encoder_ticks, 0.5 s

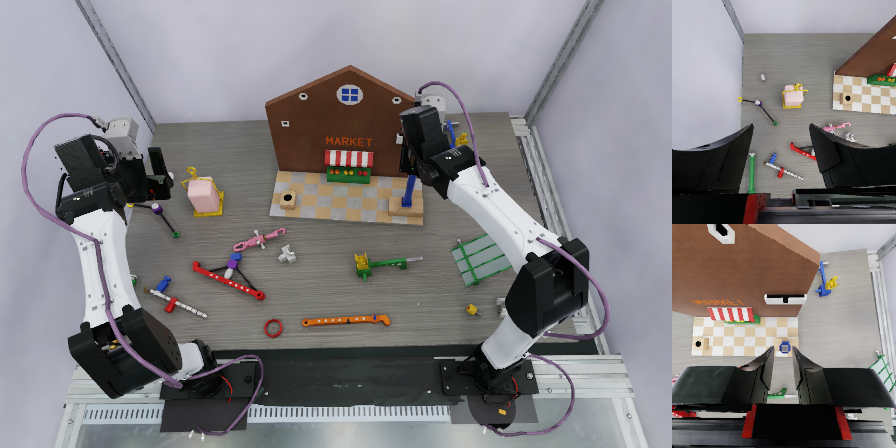R joints 26 94 87 -33 24 20, 431 -161 226, 80 -6 -60, -9 -100 -2, 27. L joints 23 76 76 -36 20 14, 361 411 257, 82 -1 -57, 0 -100 2, 86. Camera -162 7 966, 50 1 -87, -1 -100 -2
2339,3121,3038,1672,2320,2279,27,2315,2917,2908,1633,2279,2205,86

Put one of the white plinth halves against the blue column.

2342,3108,3069,1624,2326,2280,27,2315,2917,2908,1633,2279,2205,86
